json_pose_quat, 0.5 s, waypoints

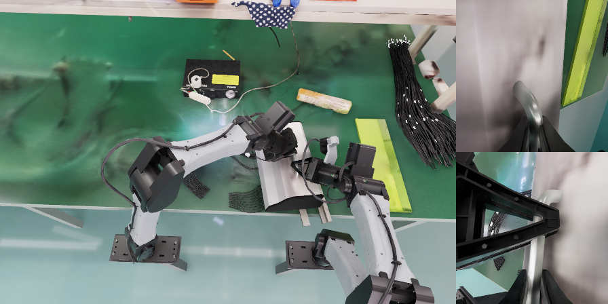R 236 -183 155, 51 67 -54, 14 -68 -72, 12. L 282 -175 151, 13 -66 -74, 16 -72 67, 9. Camera -100 9 865, 47 2 -89, 4 -100 0
{"right": {"position": [0.236, -0.183, 0.155], "rotation": [0.395, -0.877, 0.044, -0.271], "gripper": 0.012}, "left": {"position": [0.282, -0.175, 0.151], "rotation": [0.359, 0.927, 0.099, 0.035], "gripper": 0.009}}

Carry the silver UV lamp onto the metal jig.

{"right": {"position": [0.259, -0.223, 0.172], "rotation": [0.393, -0.863, 0.009, -0.316], "gripper": 0.000}, "left": {"position": [0.309, -0.214, 0.181], "rotation": [0.371, 0.915, 0.097, 0.128], "gripper": 0.000}}
